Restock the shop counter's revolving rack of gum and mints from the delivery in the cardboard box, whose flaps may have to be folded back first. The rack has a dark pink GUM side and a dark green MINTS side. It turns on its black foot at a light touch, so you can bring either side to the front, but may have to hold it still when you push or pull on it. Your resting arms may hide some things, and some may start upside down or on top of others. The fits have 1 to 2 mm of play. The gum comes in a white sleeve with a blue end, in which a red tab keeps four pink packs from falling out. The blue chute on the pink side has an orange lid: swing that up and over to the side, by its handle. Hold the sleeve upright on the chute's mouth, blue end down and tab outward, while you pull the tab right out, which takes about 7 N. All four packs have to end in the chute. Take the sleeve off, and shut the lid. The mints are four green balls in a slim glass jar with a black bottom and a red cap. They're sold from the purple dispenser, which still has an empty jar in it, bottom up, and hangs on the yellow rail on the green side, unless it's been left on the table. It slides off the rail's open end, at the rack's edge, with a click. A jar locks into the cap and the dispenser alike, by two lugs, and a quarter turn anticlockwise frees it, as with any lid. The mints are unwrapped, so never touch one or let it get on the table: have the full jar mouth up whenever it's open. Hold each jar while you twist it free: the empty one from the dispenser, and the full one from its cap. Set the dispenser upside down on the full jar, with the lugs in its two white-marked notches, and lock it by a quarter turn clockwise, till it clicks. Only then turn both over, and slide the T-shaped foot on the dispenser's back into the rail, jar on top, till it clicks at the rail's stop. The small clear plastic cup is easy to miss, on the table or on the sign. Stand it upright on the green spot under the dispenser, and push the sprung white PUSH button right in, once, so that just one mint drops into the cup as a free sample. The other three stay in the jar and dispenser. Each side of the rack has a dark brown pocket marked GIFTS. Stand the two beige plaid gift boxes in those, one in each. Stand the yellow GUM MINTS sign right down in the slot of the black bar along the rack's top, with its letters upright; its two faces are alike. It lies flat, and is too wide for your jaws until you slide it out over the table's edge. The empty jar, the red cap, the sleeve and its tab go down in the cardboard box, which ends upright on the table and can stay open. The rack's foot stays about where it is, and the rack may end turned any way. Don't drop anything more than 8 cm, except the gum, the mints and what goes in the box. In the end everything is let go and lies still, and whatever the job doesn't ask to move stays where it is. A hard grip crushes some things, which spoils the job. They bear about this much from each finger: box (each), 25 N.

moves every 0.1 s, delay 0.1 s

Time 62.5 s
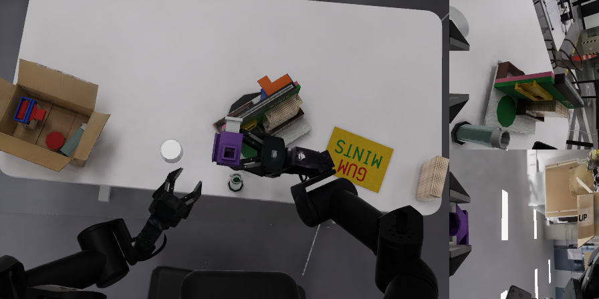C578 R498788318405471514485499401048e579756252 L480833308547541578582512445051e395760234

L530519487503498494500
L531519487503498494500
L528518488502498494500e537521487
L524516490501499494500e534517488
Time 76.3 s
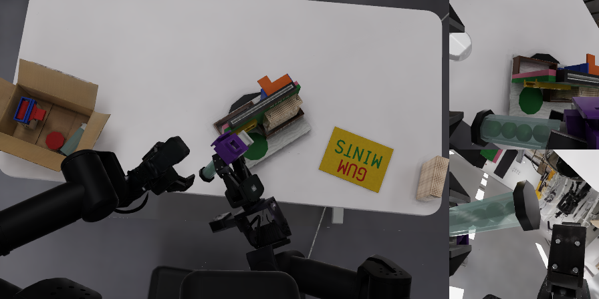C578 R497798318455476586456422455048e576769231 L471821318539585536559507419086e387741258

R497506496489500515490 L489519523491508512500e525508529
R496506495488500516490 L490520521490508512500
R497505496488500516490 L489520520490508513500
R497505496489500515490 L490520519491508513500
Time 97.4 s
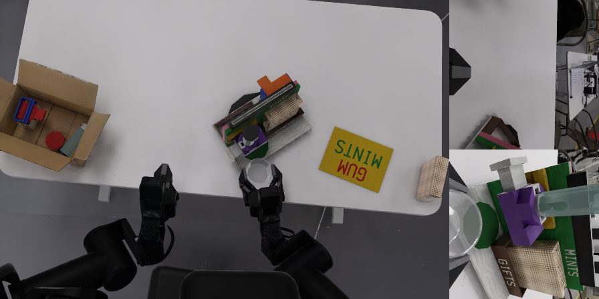C578 R520842317488540591599500512068e571774211 L462823313508553584600500491000e391757230

hold
hold
hold
hold
hold
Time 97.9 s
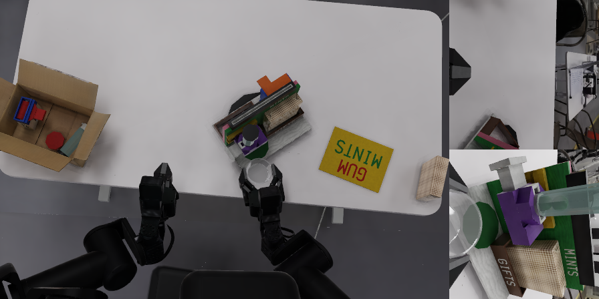C578 R520842317489540591599500512068e570774212 L462823313507553585600500491000e391757230

R498501513
R497501525
R495498531
R495498526
R496499520
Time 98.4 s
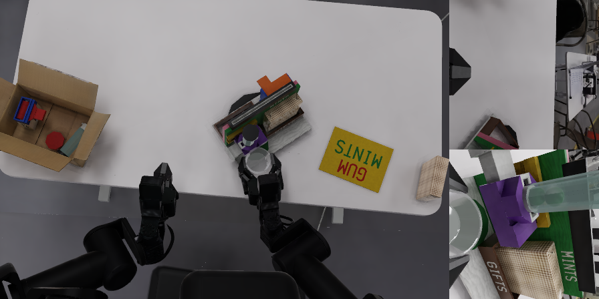C578 R520843327489540591599500512068e567774218 L462823313507553585600500491000e391757230

R497499514
R497500512
R497501510
R497500509e498497514
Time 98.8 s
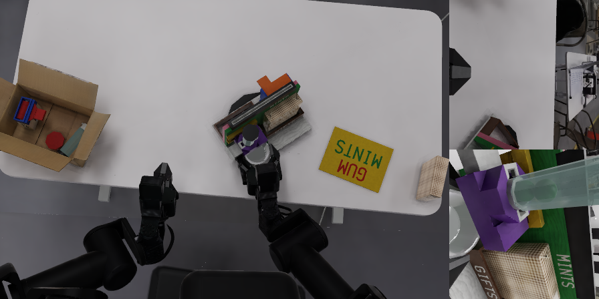C578 R519843331489541591599500512068e565774222 L462823313507553585600500491000e391757230

R498500509e499497514
R497499508
R498502506
R496503505
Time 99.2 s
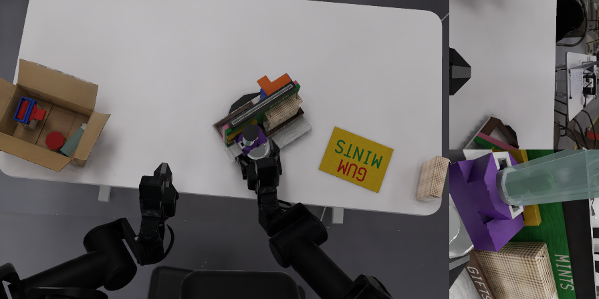C578 R519844335489540591599500512068e564773226 L462823313507553585600500491000e391757230

R497503504
R498502502
R499502500
R499502499
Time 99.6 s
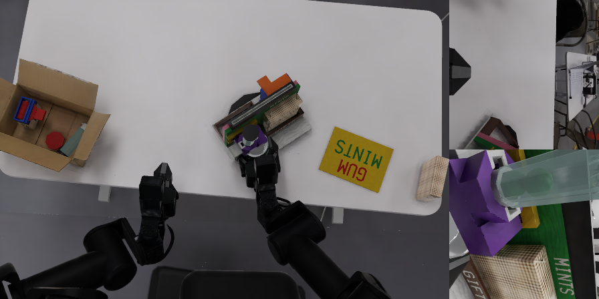C578 R519844336489540591599500512068e562773227 L462823313507553585600500491000e391757230

R499502499
R499502499
R499502499
R499502499
R500502499
R500502499
R500502499
R500502499
R500502499
R500502498
R501502498500500499514 L513503501
R501502498500500499513 L525506503499500500500
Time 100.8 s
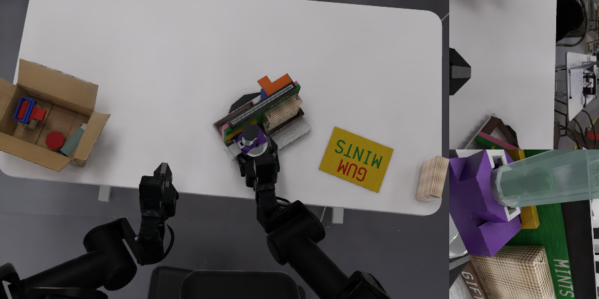C578 R518844336489540591599500512069e562773227 L463823314507553585600500492000e393759230

R500501499500500500511 L534506504
R499498501 L534505506499501500500
R501497488 L535506505498501500500
R503496475 L535506506
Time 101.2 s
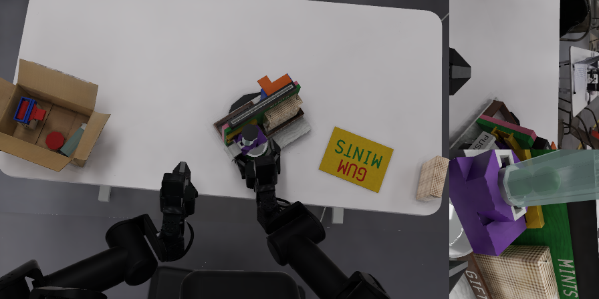C578 R518844334489540591599500512080e564773225 L476826315507555583600501491000e402765232

R506500466e525500480 L535506505499500499500
R506501464e524499480 L535507504
R505497466500499499491 L535506505499500500500
R506496466500500500491 L535506505
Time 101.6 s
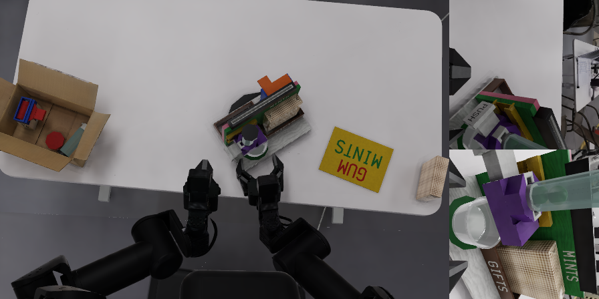C578 R521843319489540591599500512075e573773217 L491830317507557582600500492000e414771235

R516496476500500500493 L522502504
R524495486 L508500501
R532496500
R534498508500501499500
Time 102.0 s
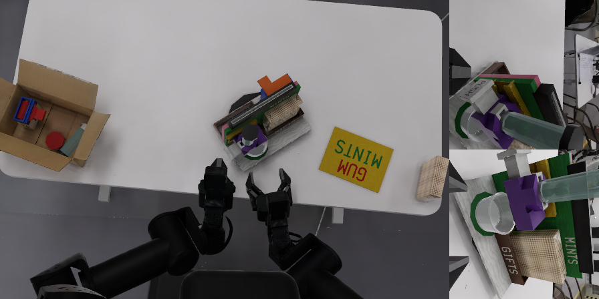C578 R530842314489541591599500512071e580771212 L495830317507557582600500492000e419773236

R535499513498505495500
R534499515496507492500
R532497518496507493500
R532498519496508494500
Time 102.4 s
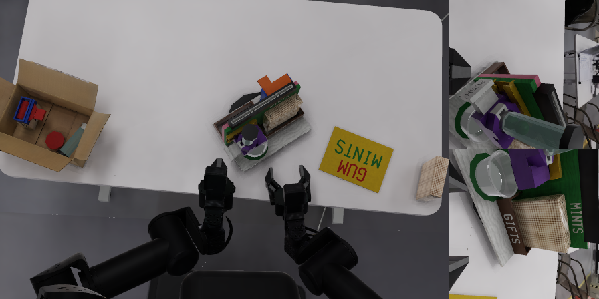C578 R542843318500547588600492504071e584769213 L495830317507557582600500492000e419773236

R532498520496508495500
R531498520496507497500
R533498521495508497500
R533499520495508498500e500499509
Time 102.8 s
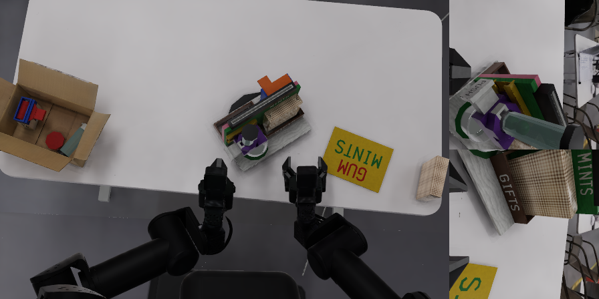C578 R556844325514555582599486493071e586768218 L495830317507557582600500492000e419773236

R532499521495508499500e499499509
R532501520494508500500
R530499521495508501500
R531498522495508501500
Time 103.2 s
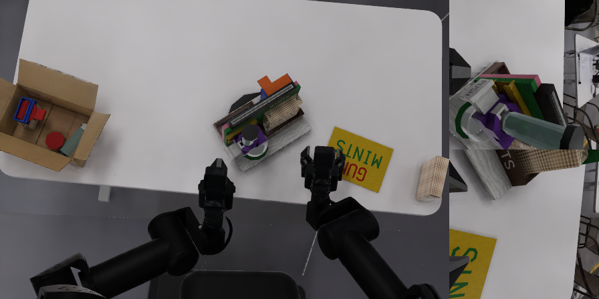C578 R568846331522562576598486484071e587767222 L495830317507557582600500492000e419773236

R530499521494507502500
R531498522495507503500
R532498521495508504500
R531499520494508505500
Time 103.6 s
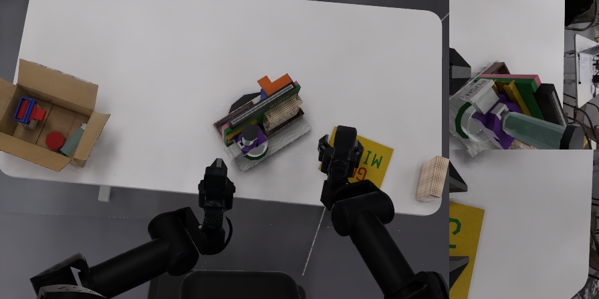C578 R580848337526570566596488475071e587765229 L495830317507557582600500492000e419773236

R529498520494507506500
R525497518495506506500
R520496515497505504500
R511496510499503502500
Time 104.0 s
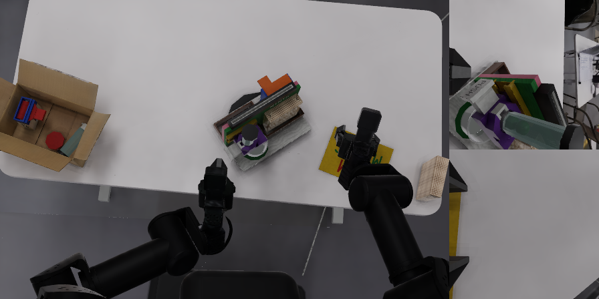C578 R590848342525577558594494468071e587762236 L495830317507557582600500492000e419773236

R508498508499502503500
R509499506498503504500
R511497507498503503500
R508497508499502502500
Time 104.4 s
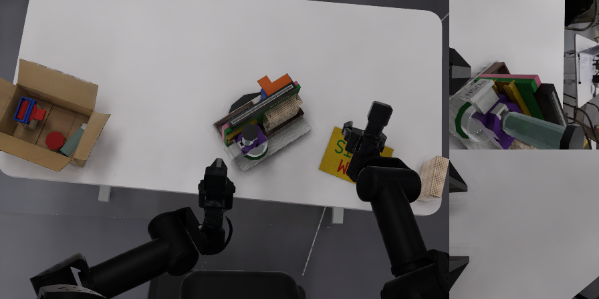C578 R594849343523580555593497465071e587760240 L495830317507557582600500492000e419773236

R507498507499502502500
R507498506499502503500
R507497506499502502500
R507497506499502502500
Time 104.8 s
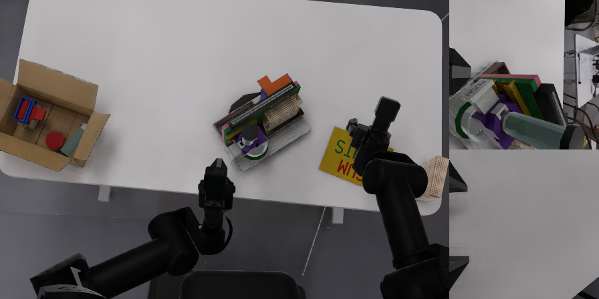C578 R597849345522582552593499462071e586759242 L495830317507557582600500492000e419773236

R503498505
R502497504
R500498502
R500498502
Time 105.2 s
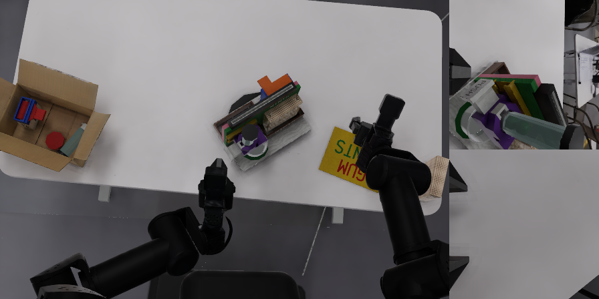C578 R598848346522583552592500461071e586758244 L495830317507557582600500492000e419773236

R500498502
R500498502
R500498502
R500499502
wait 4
R499508498 L506501506499502500500
R499517496 L512501513
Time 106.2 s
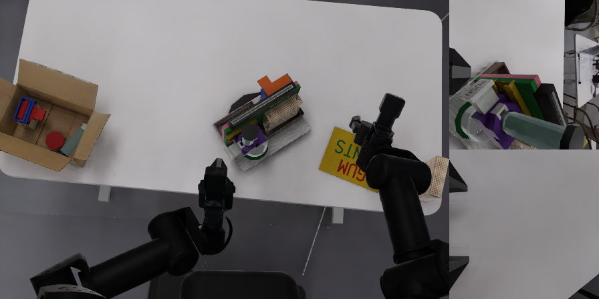C578 R598849346522582552592500461071e585758245 L496830318508557582600500490000e420773236

R498518495 L513499514
R499514497 L512499511
R500507500 L511500508
R500505499 L512499508
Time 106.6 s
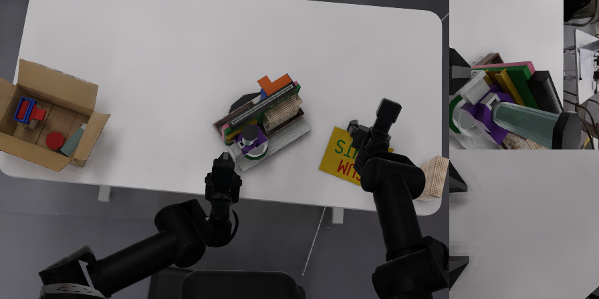C578 R597855345521583552592500461071e582759246 L500831322508557581599501490000e424773239

R500503500 L513499508
R499504500 L513499508
R497503493 L509499506
R494503484 L505498503
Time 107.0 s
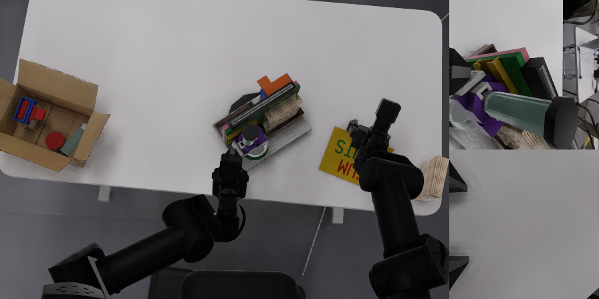C578 R596855345522582553592501461071e582759245 L504831324508558581599501490000e427774241

R494504478 L503498502
R495504477 L504498502
R495504478 L495498496
R495504478 L485498490
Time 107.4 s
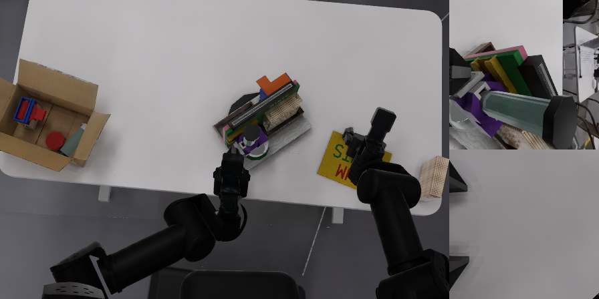C578 R593855337522582553592501461071e586762237 L503830323508557581599501490000e425774240

R495504478 L479500486
R495503478 L479500485
R495503477 L476499486
R495503478 L472498487
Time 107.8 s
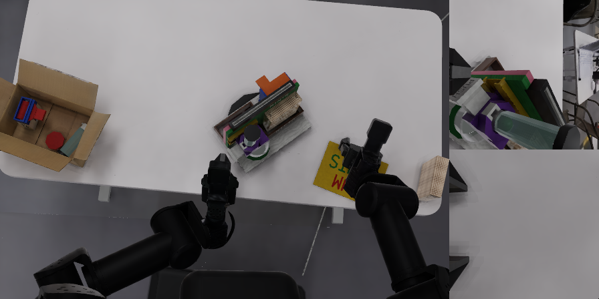C578 R590855331522582553592501461071e588764230 L495830319509557582599500489000e418772237

R495504478 L468495491
R495503478 L467492495
R494503479 L467490498
R495503480 L467490498
